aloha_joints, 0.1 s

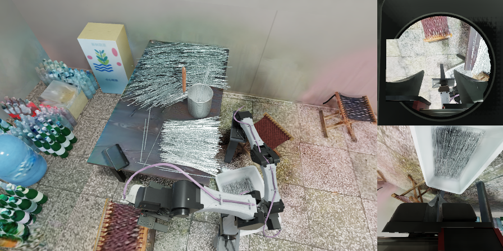R joints 112 174 138 -65 -13 -11, -192 81 319, -13 -26 -96, 83 49 -25, 2. L joints 10 86 111 -87 6 9, 281 348 805, 49 -2 -87, -1 -100 2, 87. Camera 148 500 1594, 12 -56 -82, -98 -21 0
[0.177, 1.500, 1.937, -1.511, 0.105, 0.154, 1.00, 1.953, 3.028, 2.404, -1.141, -0.221, -0.188, 0.02]

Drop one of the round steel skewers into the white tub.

[0.177, 1.500, 1.937, -1.511, 0.105, 0.154, 1.00, 1.953, 3.028, 2.404, -1.141, -0.223, -0.190, 0.00]
